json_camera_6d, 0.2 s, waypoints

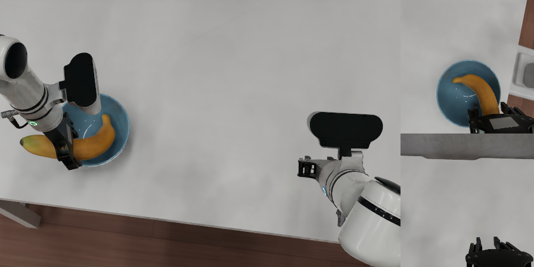R 200 50 945, 1 -12 99, 100 4 -1, 31. L -235 27 1040, 11 40 91, 19 89 -41, 53. Camera 1091, 0 -31 -95
{"right": {"position": [0.200, 0.050, 0.945], "rotation": [0.034, -0.992, -0.124, 0.999, 0.035, -0.008], "gripper": 0.031}, "left": {"position": [-0.235, 0.027, 1.040], "rotation": [0.974, -0.223, -0.021, 0.195, 0.890, -0.413], "gripper": 0.053}}

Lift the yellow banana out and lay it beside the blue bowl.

{"right": {"position": [0.200, 0.050, 0.945], "rotation": [0.035, -0.992, -0.123, 0.999, 0.036, -0.009], "gripper": 0.032}, "left": {"position": [-0.236, 0.027, 1.041], "rotation": [0.975, -0.222, -0.020, 0.194, 0.890, -0.412], "gripper": 0.013}}
